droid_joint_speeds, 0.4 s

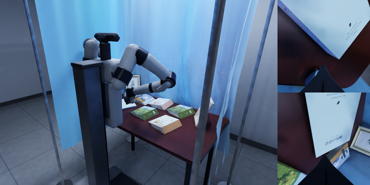R joints -53 28 -108 -123 -52 49 -23, 276 114 90, 49 55 -68, 30 63 72, 0. L joints -86 54 -108 -84 44 31 -57, 326 308 99, -29 -16 -94, -83 -44 33, 0. Camera -636 -760 626, 72 60 -34, 64 -77 0

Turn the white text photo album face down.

[0.00, 0.00, 0.03, 0.06, 0.02, -0.12, 0.03, 1.00, 0.11, -0.09, 0.11, 0.26, -0.08, -0.26, -0.30, 1.00]
